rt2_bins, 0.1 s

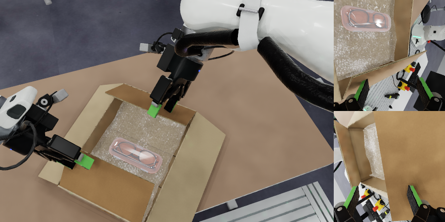R 458 -79 182, -40 59 -70, 39 -58 -71, 84. L 376 129 188, -43 -57 -70, -41 -57 72, 85. Camera 149 -4 763, 47 -14 -87, -29 -96 0

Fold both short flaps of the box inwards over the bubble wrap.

0 125 131 117 124 126 129 0 132 123 115 130 127 127 0
